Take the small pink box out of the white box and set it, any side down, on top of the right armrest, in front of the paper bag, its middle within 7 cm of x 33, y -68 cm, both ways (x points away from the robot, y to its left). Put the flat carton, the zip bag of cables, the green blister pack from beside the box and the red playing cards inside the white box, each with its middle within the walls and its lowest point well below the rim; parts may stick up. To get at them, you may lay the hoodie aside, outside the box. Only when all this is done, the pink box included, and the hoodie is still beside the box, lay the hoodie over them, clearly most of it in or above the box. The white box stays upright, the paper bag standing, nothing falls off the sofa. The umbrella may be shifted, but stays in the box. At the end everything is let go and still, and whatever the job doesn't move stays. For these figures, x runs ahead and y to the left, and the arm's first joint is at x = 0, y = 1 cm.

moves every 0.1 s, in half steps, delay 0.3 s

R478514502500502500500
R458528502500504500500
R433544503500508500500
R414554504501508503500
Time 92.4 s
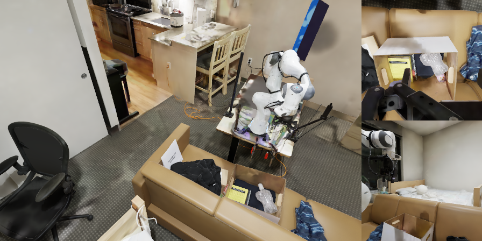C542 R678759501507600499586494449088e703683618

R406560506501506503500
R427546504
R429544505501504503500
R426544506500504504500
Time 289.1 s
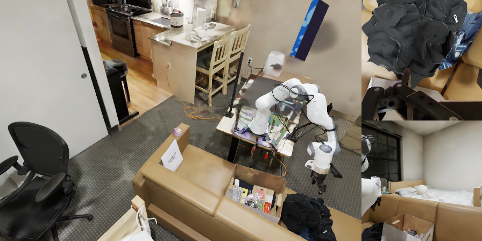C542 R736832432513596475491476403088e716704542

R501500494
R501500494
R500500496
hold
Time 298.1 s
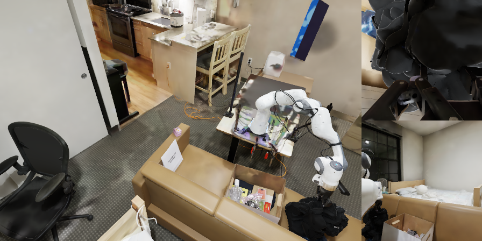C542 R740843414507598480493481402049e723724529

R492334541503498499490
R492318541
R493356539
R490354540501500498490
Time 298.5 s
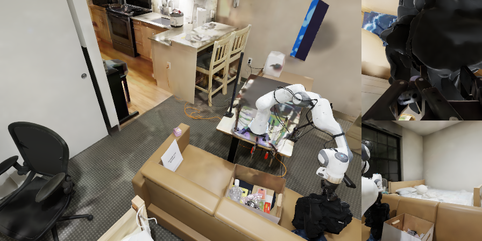C542 R739824414508598480494481402049e720714535

R486352538
R487336536
R490320536501500498490
R493356530
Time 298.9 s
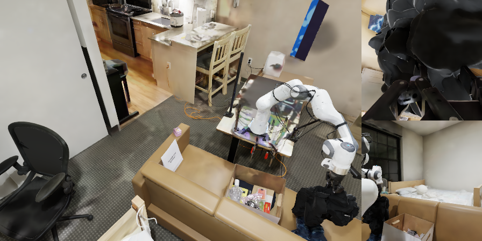C542 R739804415509598480494480402049e717705541

R495352527
R491350525499500497490
R492334523
R490318522
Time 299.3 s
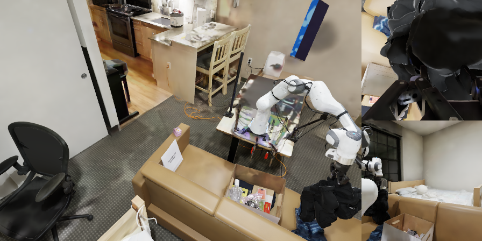C542 R738784418510597480493480402049e713698547

R491356520
R491354518
R487352516
R487384511
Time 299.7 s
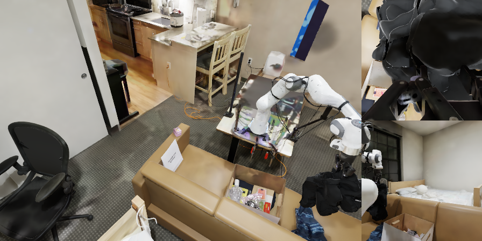C542 R737765420511597480493480402049e710694551

R489416508
R490448506
R490470506
R493478505
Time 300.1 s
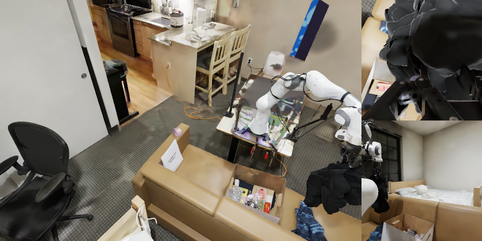C542 R737748421512597479493480402049e708692552

R495484504
R498488504
R500494504
R503496504
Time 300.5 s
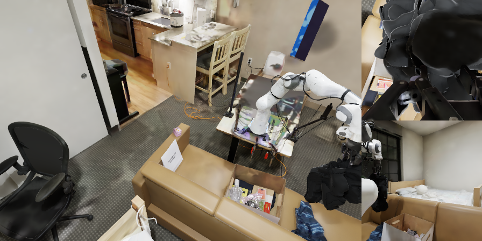C542 R736744421510597480493480402049e707692552

R503500504
R503502504
R503502504
hold
